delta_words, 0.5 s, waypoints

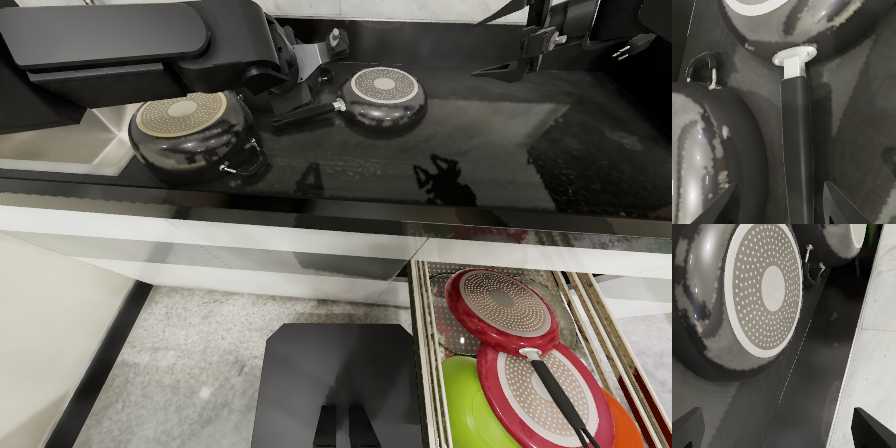R 268 181 480, -74 47 48, -33 -88 35, 71. L -60 223 423, 24 66 71, 27 66 -70, 41. Base. Camera 323, 0 87 50, 100 0 0

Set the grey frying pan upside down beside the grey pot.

R left 1 up 14 near 9 tipaway 0 open 1 L left 1 up 34 near 13 tipright 1 open 1 B500500500
